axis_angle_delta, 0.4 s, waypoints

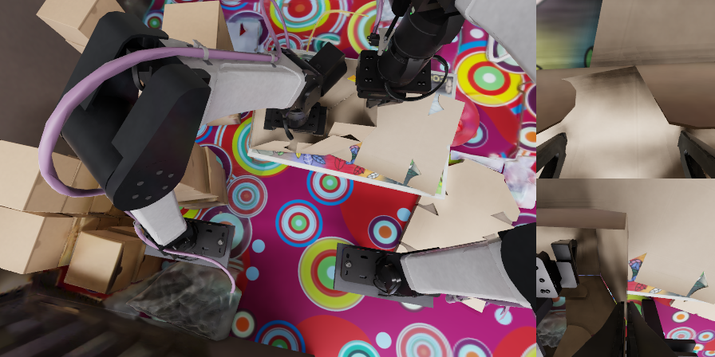R 311 -126 361, 0 1 -100, 3 -100 -1, 2. L 316 15 214, 18 1 -98, 1 -100 -1, 87. Camera 62 2 756, 19 10 -98, 16 -98 -8

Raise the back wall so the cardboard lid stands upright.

right position: 0.0 0.6 0.0; rotation: -0.37 0.82 -0.44 1.7; gripper: 0.0
left position: -1.1 1.6 6.2; rotation: -0.18 -0.36 -0.91 10.5; gripper: 5.5
